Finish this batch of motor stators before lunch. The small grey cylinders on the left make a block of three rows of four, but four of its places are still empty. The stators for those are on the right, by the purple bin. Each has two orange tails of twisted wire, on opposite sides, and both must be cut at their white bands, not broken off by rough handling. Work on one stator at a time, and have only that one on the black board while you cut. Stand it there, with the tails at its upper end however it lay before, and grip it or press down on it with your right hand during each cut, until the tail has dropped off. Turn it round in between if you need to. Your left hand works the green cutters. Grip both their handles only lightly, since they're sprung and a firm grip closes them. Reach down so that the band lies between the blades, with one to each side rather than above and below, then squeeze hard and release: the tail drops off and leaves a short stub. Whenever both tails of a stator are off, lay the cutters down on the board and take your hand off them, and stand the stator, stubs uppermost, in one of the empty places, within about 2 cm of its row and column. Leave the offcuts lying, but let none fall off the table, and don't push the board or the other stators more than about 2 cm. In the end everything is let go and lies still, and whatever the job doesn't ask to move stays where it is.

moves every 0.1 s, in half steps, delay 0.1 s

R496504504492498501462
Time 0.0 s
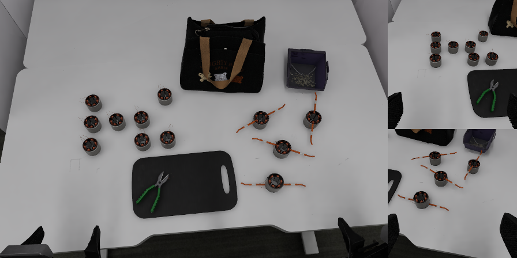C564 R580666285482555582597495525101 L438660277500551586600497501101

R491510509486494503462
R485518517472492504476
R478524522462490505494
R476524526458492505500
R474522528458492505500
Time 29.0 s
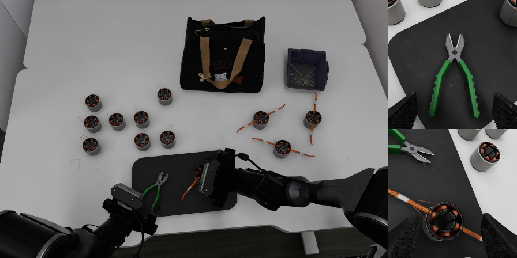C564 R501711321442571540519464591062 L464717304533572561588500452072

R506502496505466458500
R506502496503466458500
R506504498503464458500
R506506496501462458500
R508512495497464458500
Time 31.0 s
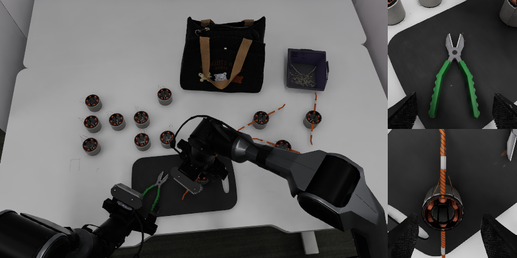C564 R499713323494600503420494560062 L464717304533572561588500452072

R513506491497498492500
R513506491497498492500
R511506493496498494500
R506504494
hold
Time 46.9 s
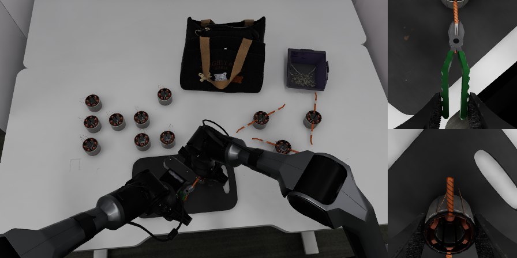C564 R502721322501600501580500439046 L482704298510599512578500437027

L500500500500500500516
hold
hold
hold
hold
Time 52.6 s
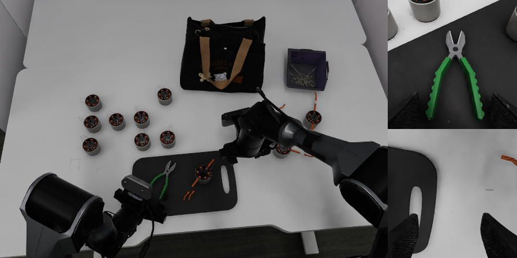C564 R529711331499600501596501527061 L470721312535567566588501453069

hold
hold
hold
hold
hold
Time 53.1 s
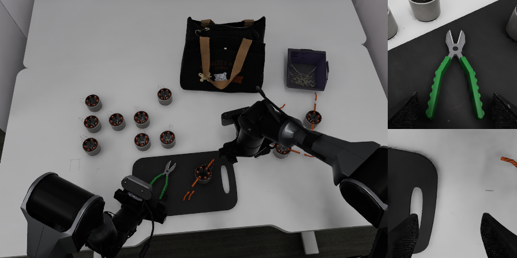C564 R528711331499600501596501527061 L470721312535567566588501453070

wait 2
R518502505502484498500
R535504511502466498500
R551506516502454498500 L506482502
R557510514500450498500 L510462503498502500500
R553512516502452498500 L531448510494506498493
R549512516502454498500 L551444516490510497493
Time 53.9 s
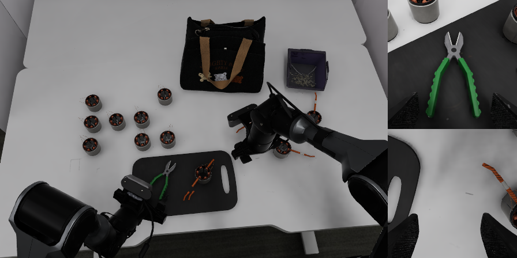C564 R536711333500600500587500549061 L470719311535568564588500452068

R535510511502464500500 L553452518492510497500
R537510511502464498500 L561460521486512501500
R541512513504460498500 L571462521482514505500
R533512510502466500500 L561468519486512505500
R537512511502464500500 L563474519481512511500
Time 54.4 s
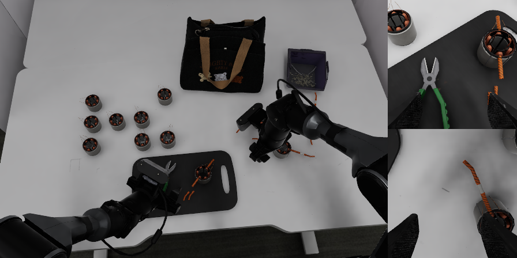C564 R545712336500600501571500571061 L481712315538575554584496446063

R539512511502464498500 L565480519479512514500
R533512508502468498500 L557482516481510513500
R529512508502472500500 L549492512483508515500
R527512508502474500500 L541500509483506517500
R525512508502476500500 L537500511485504517500
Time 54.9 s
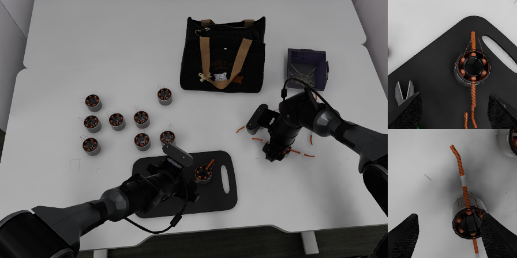C564 R552714339500600501554499584061 L492709318535584541580496440063

R520510505502480500500 L533498510489504515500
R516510503502482500500 L527496508491502511500
R510508501500490500500 L520496505496502506500
R508508501500490500500 L516496505496502506500
R510508501500490500500 L518496507496502506500
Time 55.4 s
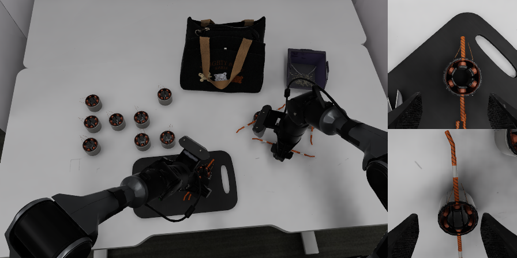C564 R556714340500600502542498591061 L497711319528590533579498438063

R512508501500490500500 L521494508495502508500
R512510501500490500500 L523494508495502508500
R510510501500492500500 L520494505496502506500
R504510498 L514494505
R500510496 L510492505
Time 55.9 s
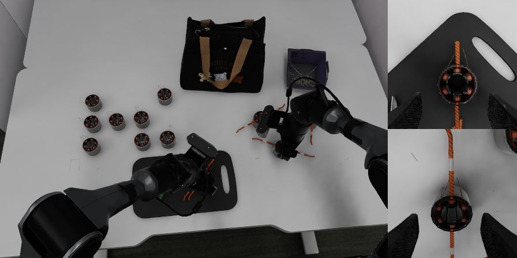C564 R558715341500600502536498593061 L500712320524593529578500438063

R500510496 L508492503
R500510496 L508492503
R500508496 L508490503
R500508496 L508492503
R500506498 L504494502
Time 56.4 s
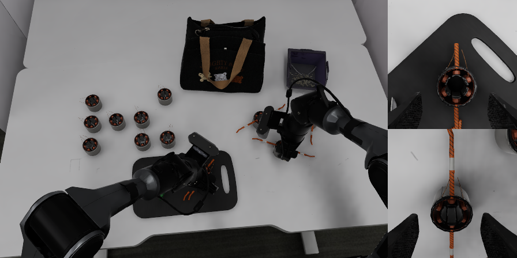C564 R558715341500600502536498593061 L500711320524593529578500437063

R500504498
hold
hold
L506514504
L507526509502498500500
L509532511
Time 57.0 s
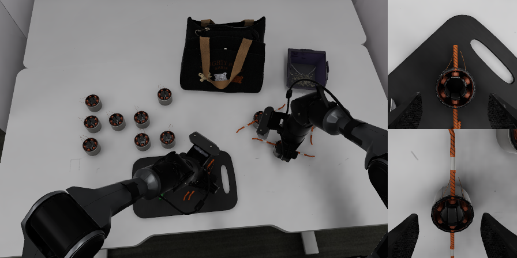C564 R558715341500600502536498593061 L501712321523593529578500437063

L509522511
L509516509
L509514509
L509516511
L509516511502498498500
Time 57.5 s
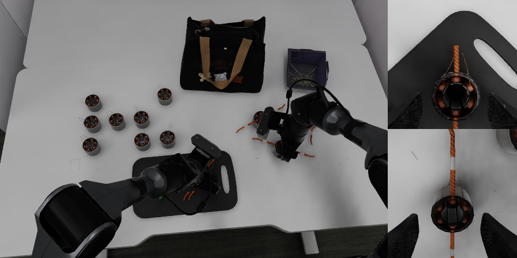C564 R558715341500600502536498593061 L502717322522593529578501438063

L509516511
L509516509
L510512507
L508506505
L506502504
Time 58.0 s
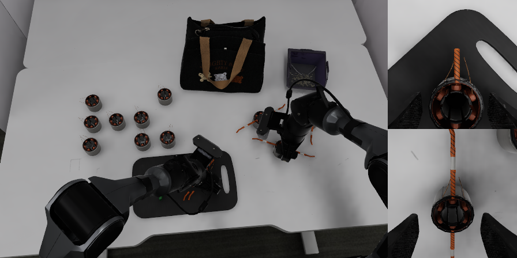C564 R558716341500600502536498593061 L503720323522593530579501439063

L506500504
L504500504
L504500504
L504500502
L502500502502498498460
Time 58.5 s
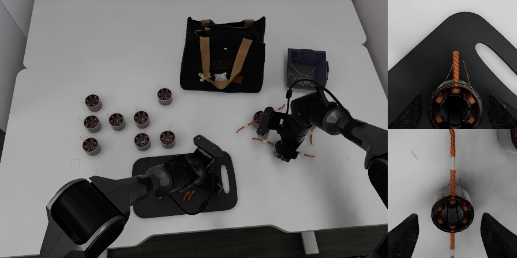C564 R558716341500600502536498593061 L503720323522593530579501439063

L500500500500498498460
L500500500500500500460
L498500498500500500460
L498500500500500500460
L498500500500500500460
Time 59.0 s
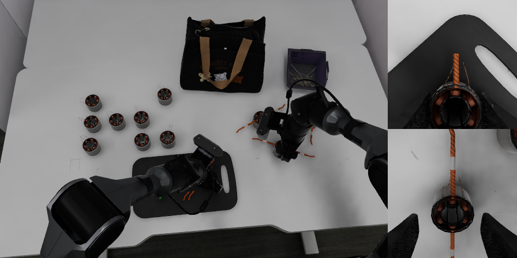C564 R558716341500600502536498593061 L503720324523592531579501439046

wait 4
L500480500
L500460500
L489434513500498502490
L482410531500494502490
L470422554500492502490
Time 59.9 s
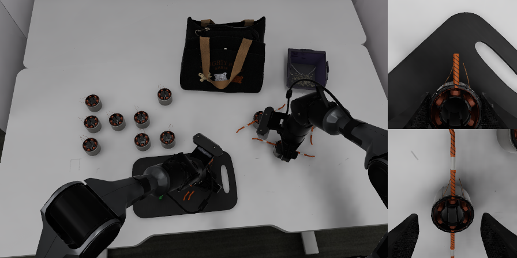C564 R558716341500600502536498593061 L502716323521593530579502438046

L457444569500492502490
L449462572500492502490
L462474553500494502490
L464480553498494502490
L462484557498494502490
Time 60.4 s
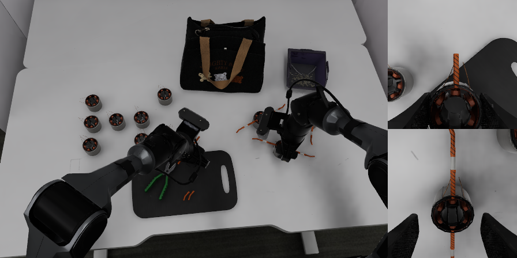C564 R558716341500600502536498593062 L493708336517594531582503443046

L455484567496494502490
L462484553
L462486553
L460488559498498500490
L455486569498498500490
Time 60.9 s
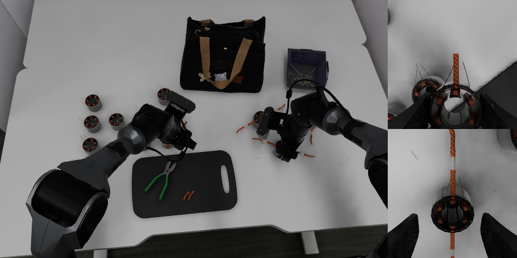C564 R558716341500600502536498593062 L485707347515595529584503445046

L462486555
L462486553
L460488559
L455488567498502498490
L464488553
